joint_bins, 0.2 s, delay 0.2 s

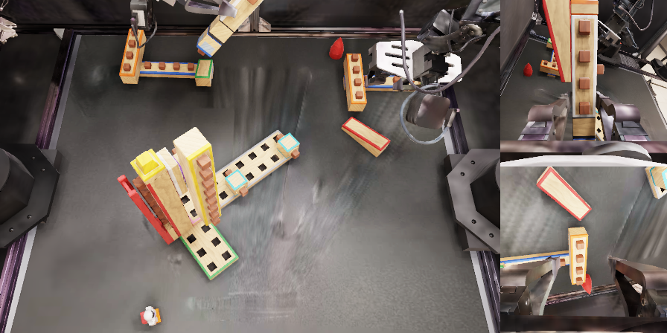R joints -32 -21 44 -5 49 -120, 178 -233 141, 21 23 -95, -3 97 23, 53. L joints 50 8 13 -69 56 -110, 251 36 246, -23 -86 -45, -92 4 40, 31. Camera -254 2 729, 41 0 -91, 1 -100 0

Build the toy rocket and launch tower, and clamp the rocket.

135 140 134 122 113 99 198 129 130 128 127 130 98 0
